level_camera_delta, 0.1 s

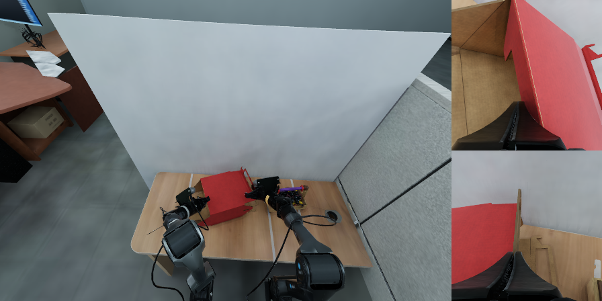R 158 760 486, -36 54 76, 93 19 31, 2. L -73 825 450, 55 49 68, 67 -75 1, 0. Camera 924, 2 72 69, 100 -3 0

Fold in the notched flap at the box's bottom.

R500500500500500500498 L500497502500498501500
